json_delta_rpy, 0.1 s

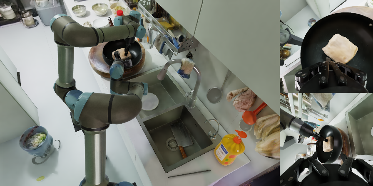R 379 453 420, 43 75 -51, -6 -54 -84, 87. L 484 560 358, -29 -1 -96, 64 74 -20, 0. Camera -28 -479 1334, 32 53 -79, 85 -52 0

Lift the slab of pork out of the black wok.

{"left": {"position": {"x": 0.4, "y": -3.4, "z": -4.0}, "rotation": {"roll": -0.3, "pitch": 0.4, "yaw": -1.6}}}
